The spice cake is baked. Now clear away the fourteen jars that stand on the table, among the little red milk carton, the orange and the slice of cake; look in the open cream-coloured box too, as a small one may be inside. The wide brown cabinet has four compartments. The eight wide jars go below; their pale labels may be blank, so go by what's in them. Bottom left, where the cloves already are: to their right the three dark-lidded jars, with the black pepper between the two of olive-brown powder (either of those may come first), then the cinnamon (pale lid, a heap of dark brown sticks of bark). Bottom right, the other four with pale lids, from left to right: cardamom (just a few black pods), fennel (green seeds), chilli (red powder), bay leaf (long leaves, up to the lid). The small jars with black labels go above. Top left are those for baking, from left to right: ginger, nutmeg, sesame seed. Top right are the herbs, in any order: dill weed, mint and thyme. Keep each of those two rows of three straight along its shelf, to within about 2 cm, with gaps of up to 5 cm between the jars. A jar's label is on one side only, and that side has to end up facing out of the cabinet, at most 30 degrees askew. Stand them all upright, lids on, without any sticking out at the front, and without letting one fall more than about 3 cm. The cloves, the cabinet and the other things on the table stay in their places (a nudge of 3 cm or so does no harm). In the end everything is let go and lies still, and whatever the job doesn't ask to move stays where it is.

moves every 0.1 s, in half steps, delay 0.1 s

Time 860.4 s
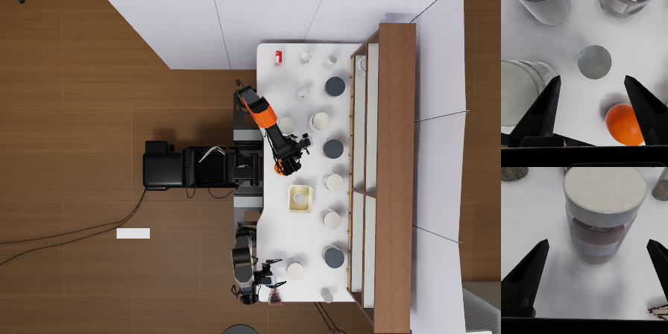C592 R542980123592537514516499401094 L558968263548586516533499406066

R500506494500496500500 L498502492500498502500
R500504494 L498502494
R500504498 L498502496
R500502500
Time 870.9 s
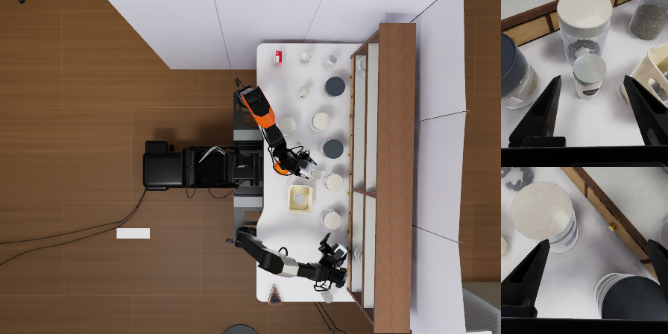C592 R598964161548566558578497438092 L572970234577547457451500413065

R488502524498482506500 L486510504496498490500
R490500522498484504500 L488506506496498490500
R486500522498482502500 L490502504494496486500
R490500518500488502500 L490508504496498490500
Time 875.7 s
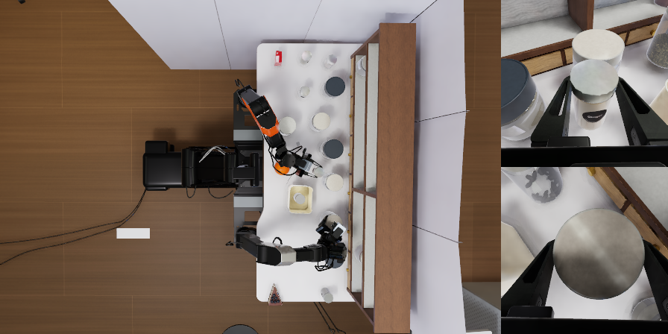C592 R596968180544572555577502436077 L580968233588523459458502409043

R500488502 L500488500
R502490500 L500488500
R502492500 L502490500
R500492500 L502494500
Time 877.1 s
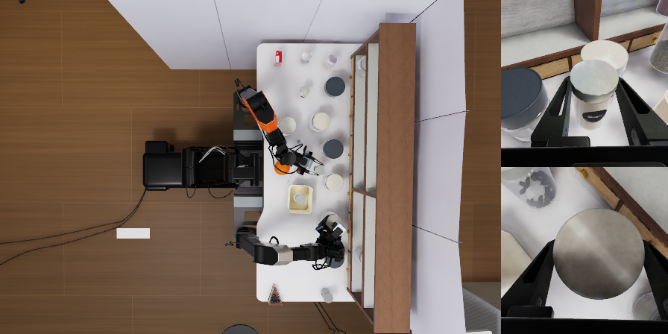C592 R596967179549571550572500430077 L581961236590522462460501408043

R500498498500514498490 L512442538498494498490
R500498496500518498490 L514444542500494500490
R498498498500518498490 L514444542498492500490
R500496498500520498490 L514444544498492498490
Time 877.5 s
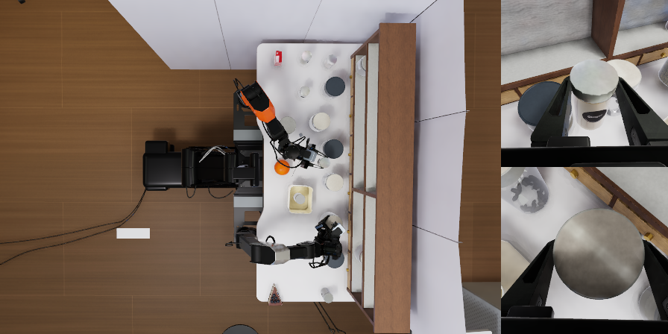C592 R596967178555571543562500421077 L584949245592521467466500406043

R500496496500522498490 L518450550500492498490
R498496498500516498490 L514466538
R498498500500518498490 L514466538500494500490
R500498496500524498490 L518466546502494500490
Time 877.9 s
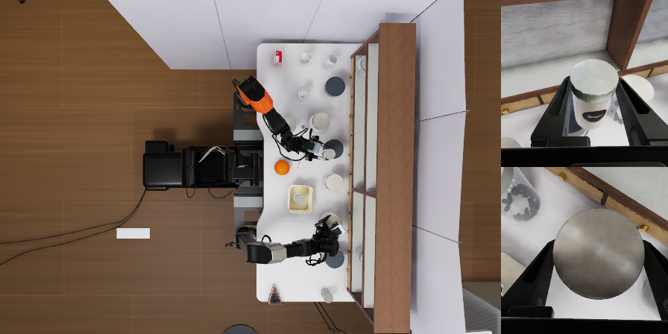C592 R596967178560571536551500414077 L586942253593521470469500405043

R500498498500524498490 L522456560500492498490
R500498498500526500490 L522454562498492498490
R500498498500526500490 L522458562500490500490
R498498498500526498490 L522460562500490500490
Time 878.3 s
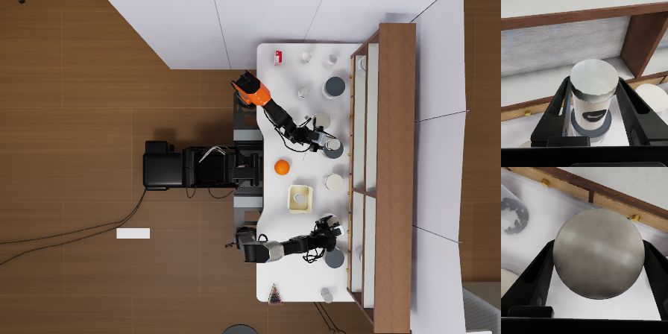C592 R596967176566572522531500405077 L591933265595521476475500403043

R498498496500526498490 L520462562500492498490
R498498498500526498490 L520462562500492498490
R500498498500526498490 L520464564500490500490
R500500498500526500490 L522462564502490500490
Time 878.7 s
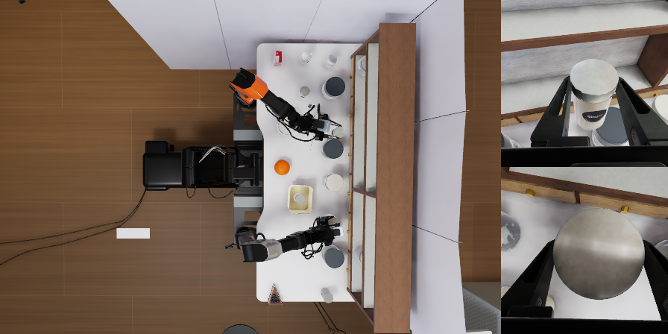C592 R596967175570571508511500401077 L595926277596522481480500402043

R500502496500526500490 L520462564502492498490
R502502498498526500490 L520462564500492498490
R502504498498526500490 L520464566500490498490
R502506498500526500490 L520464566500490498490
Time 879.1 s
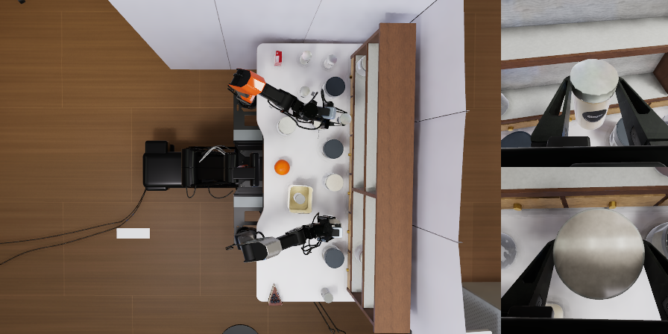C592 R595966173571570495493500400077 L598920288597521485485500401043

R500508498500526502490 L520466566500492500490
R500508496498526502490 L520470566500492500490
R502508498498526502490 L522470566500490500490
R502508498498528502490 L524474566502490500490
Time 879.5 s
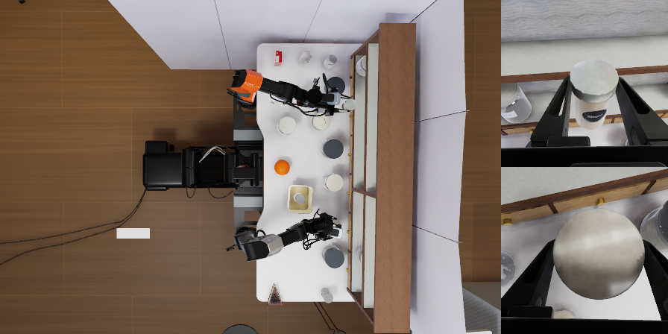C592 R595967172569570482474501403077 L601913301597520490490499400043

R502510496498528502490 L526474566502492500490
R502510496498526502490 L528476566500492500490
R502510496498526502490 L532478566500492500490
R502512496498526502490 L536480564502492500490
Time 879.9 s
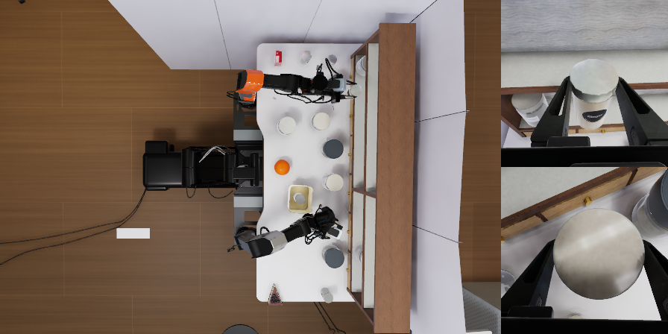C592 R595967171564570469455501411077 L605907314598520495495499400043

R502514496498526502490 L544490550502494500490
R502514496498528502490 L550498534
R502514496498528504490 L558512514
R502516496498526504490 L560518504
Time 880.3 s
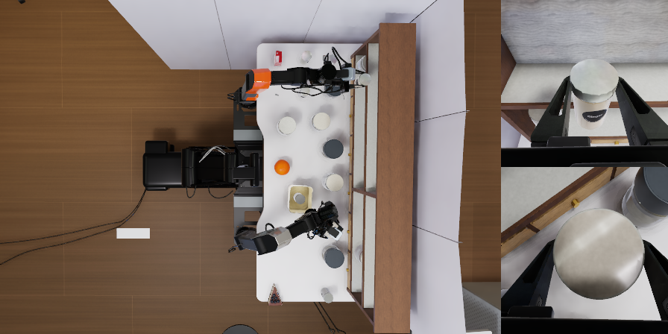C592 R594968170556571457438502422077 L613905322598520498498500400043

R502518494496526502490 L556518498
R502522494496526502490 L548512498
R502518498496516504490 L530506498
R502518498496508504490 L524502498
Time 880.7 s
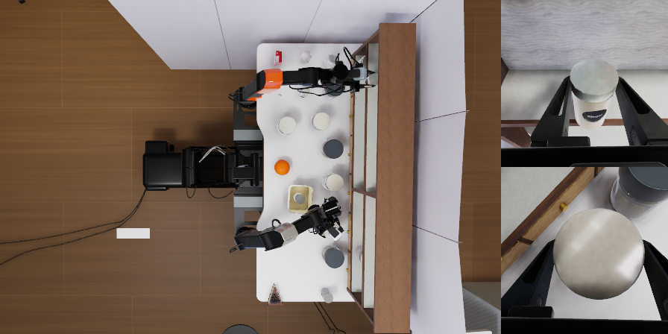C592 R594971169547571447424501435077 L624909323598521499499500400043

R502518498498506502490 L526504498
R502514498 L522506498
R500514496 L520508498
R500512498 L520508498
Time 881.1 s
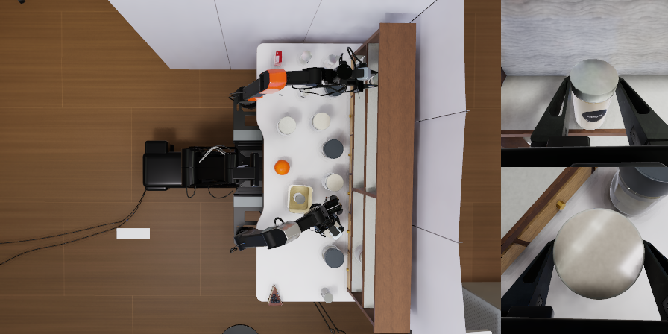C592 R594972169545571446423501436077 L627909323598521499499500400043

R500512498 L518504498
R500512498 L516508498
R500512498 L516512498
R500510496 L512510498
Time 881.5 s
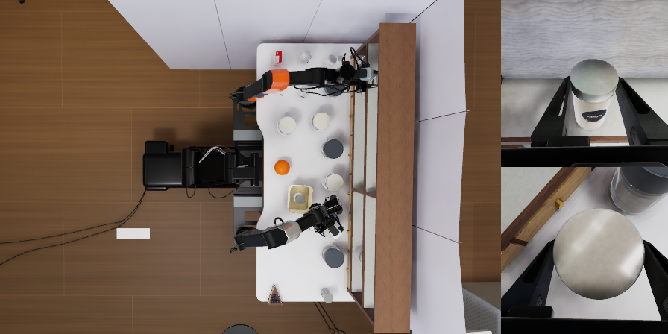C592 R594974169545571446423501436077 L629909323598520499499500400043

R500508498 L508510498
R500508498 L506510498
R500506498 L506510498
R500504498 L504506498
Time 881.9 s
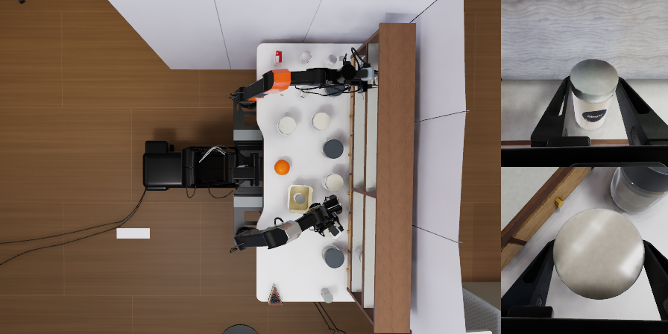C592 R594975169545571446423501436077 L630910323598520499499500400043

R500504498 L502504498
R500504498 L502502498
hold
hold
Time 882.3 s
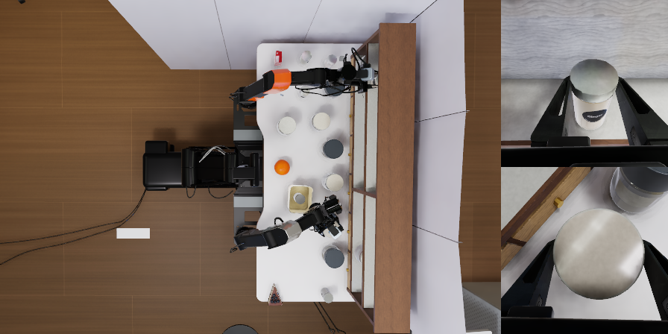C592 R594975168545571446423501437077 L630911323598521499499500400043

hold
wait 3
R500498500500500500518 L500502500500498502514
R500498500500500500518 L500502500500498500512
R498492502500500500512 L490500498500500500508
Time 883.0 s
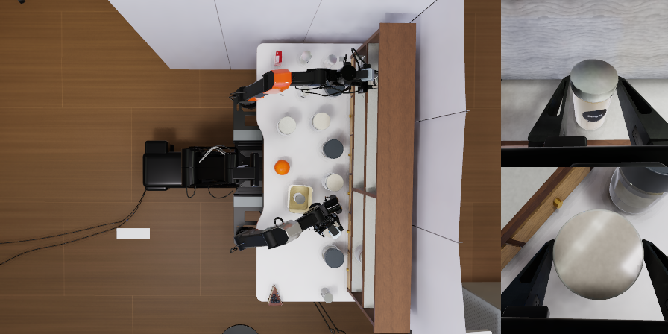C592 R594975168545571445423501437086 L630910323598520499499500400049

R496484506 L480502500
R492468510 L460498500
R488458514 L446496502500500502500
R488464512500492502500 L438512500500496510500
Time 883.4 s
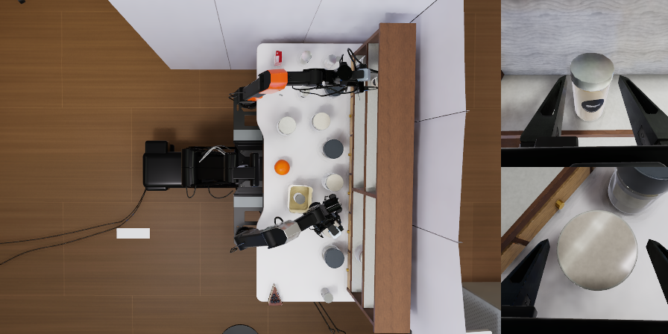C592 R593970170545570445422501437092 L624910322598520499499500400053

R490474510502484502500 L436530500500492516500
R486480504504476502500 L440550498498492522500
R482482500504472502500 L442556496498490524500
R480484494504470500500 L442558498498490526500
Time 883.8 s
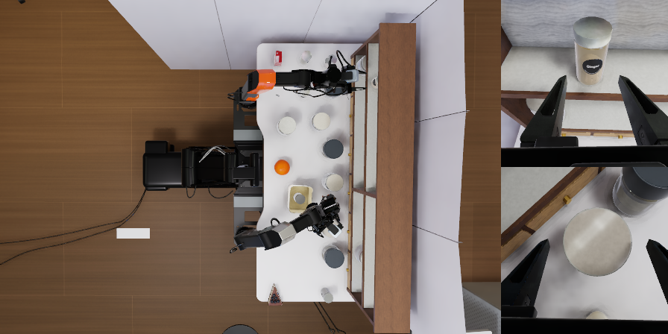C592 R591967172550571451431499427092 L614915323596529504504500400053

R480484494504470498500 L442556494498492526500
R478486490504470498500 L444556498498490524505
R480488488502470496500 L444558496498490524505
R480492486502472494500 L444560496498488524505
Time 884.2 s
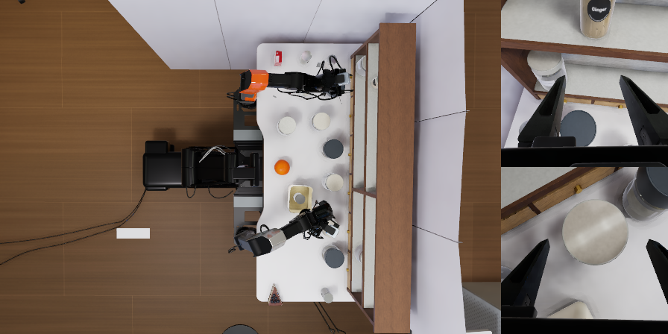C592 R589966172560572465451499413092 L603925322589544510511500401057

R480494488502470494500 L444558496498488524500
R480496486500470492500 L444558496496490524500
R480496486500472490500 L444558498496490524500
R478498486502472490500 L444558498496488524505
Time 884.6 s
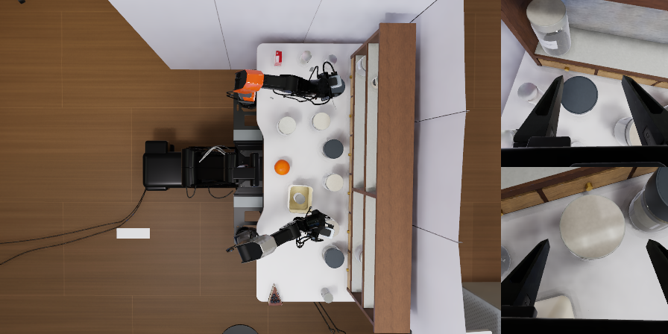C592 R586966171570569481474499403092 L592937322579559516521500402060

R480500486502472488500 L444558498496488524505
R482502484500474486500 L444558496496488522500
R482506484500474484500 L442558498496486522500
R484510484502474484500 L442558498496486522500
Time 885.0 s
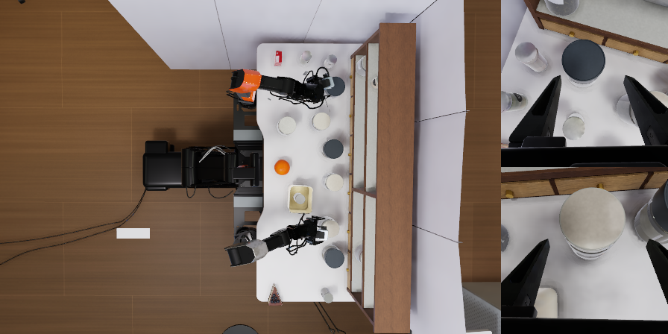C592 R583967170578562497496500400092 L581948321568570521530499405065

R486514482502476484500 L444556498494486522500
R490518482502478482500 L446552498494488520500
R492524482502480482500 L450548500496488518500
R492528484502482484500 L456542500496490516500
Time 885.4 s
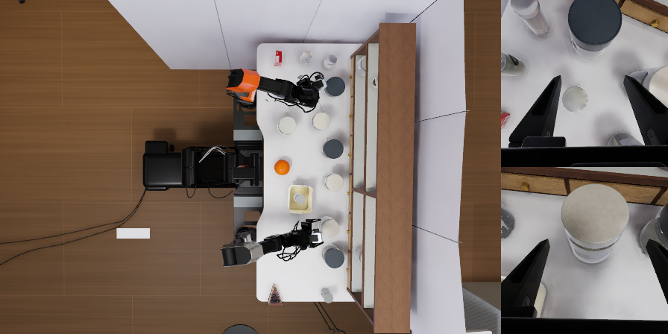C592 R582969169584553511513501401092 L573957321558578523539498408065

R494530486502486486500 L462536500498492514500
R496522490502492494500 L476522502500494510500
R498526492500492496500 L478520502500496508500
R500524494500490494500 L478520502498494508500
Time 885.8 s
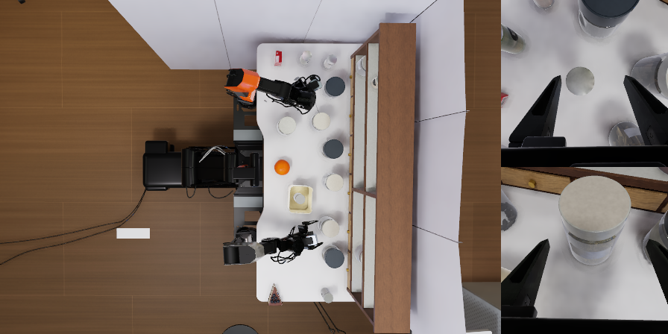C592 R581973168588544520522500403092 L567962320552582524543499410065

R498524494502494498500 L480516502498496508500
R498524494502496498500 L484514500500496506500
R500518496500494496500 L484514500500496506500
R500522496500494498500 L484514502500496506500
